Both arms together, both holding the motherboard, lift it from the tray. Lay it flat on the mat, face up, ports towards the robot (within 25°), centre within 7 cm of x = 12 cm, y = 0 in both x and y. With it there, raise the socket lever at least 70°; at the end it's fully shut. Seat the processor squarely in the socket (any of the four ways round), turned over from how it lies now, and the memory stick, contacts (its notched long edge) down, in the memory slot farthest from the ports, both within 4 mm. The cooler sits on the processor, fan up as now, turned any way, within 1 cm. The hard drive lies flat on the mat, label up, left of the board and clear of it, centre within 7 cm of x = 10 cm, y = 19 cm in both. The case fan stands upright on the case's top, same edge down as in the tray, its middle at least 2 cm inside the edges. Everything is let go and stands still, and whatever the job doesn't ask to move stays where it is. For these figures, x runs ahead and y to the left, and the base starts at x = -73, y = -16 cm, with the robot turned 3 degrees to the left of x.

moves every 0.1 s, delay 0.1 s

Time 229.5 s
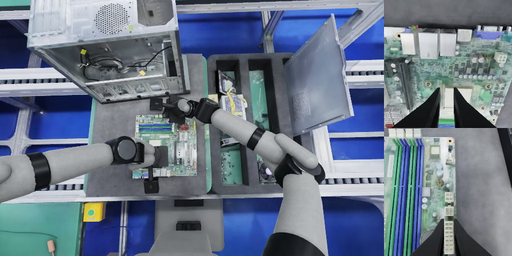C576 R466690308438579499499500600010e557617252 L463681265499600499400499497014e416563235

L502507505e491513504
L498507504
L496507503
L497506506
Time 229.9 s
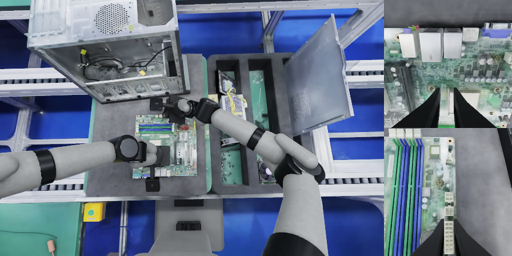C576 R466690308438579499499500600010e557617252 L464684265501600498400501498014e415567237

L498506506
L500503504
L500501503e496504500
L500499503e495503500
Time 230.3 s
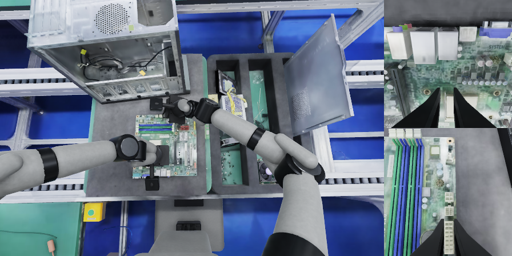C576 R466690308438579499499500600010e557617252 L464686266500600498400500498014e415568238

L499499502
L498499502
L499499501
L499499501
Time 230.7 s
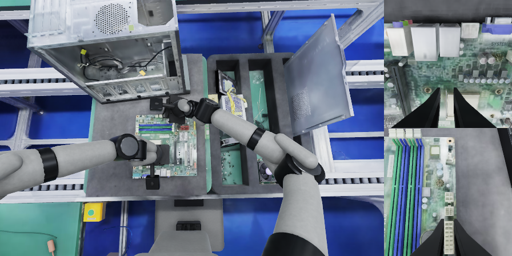C576 R466690308438579499499500600010e557617252 L464686266500600499400500498014e414569238

hold
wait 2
L501502501501501500500
L501505502
L502505501
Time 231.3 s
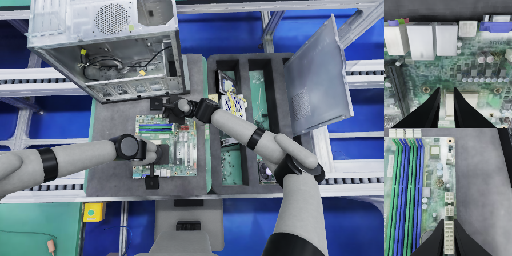C576 R466690308438579499499500600010e557617252 L463687266500600499400500498014e414570239

L502505502
L501506504
L501505504
L502505503e497507503
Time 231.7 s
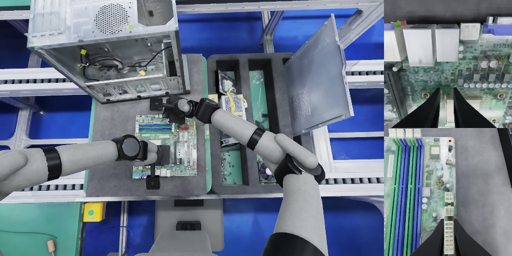C576 R466690308438579499499500600010e557617252 L464689266500600499400500499014e414572240

L502505503e496508503
L499506502
L497506502
L497506504
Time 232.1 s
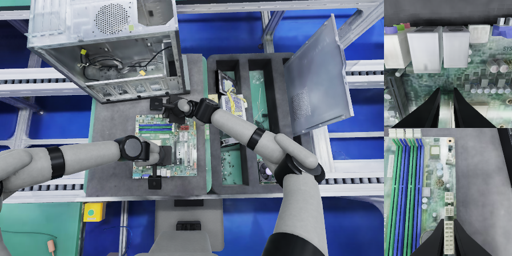C576 R466690308438579499499500600010e557617252 L465691266501600499400501499014e413574241

L498506503
L499506502
L500500500
L500500500
L500499500
hold
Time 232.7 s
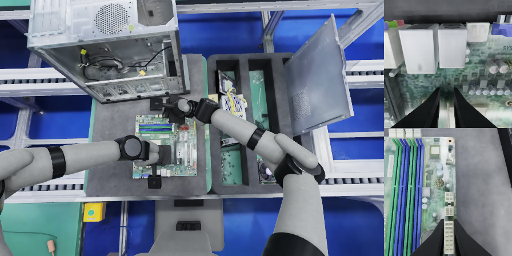C576 R466690308438579499499500600010e557617252 L464692267500600499400500499015e413575241

L500499504
L500499504
L500499505
L499499508
L499499507500500500495
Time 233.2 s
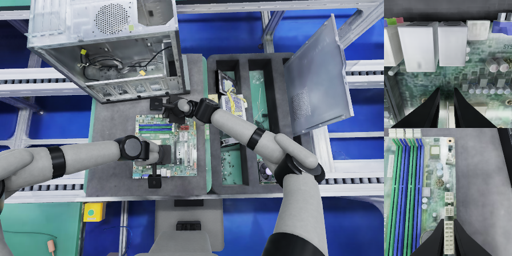C576 R466690308438579499499500600010e557617252 L464692268500600500400500498015e413575241

L501500502499501500495
L502500499499501499495
L501500500500500499495
L501499500500500499495
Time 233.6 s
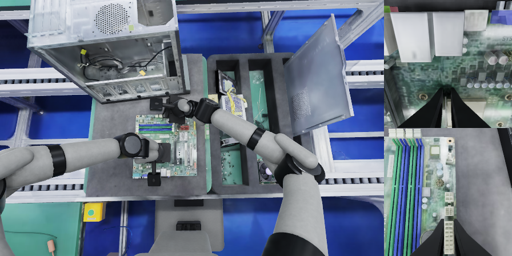C576 R466690308438579499499500600010e557617252 L464692269500600500400500499004e413575241

hold
hold
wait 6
L500495502
L501490504
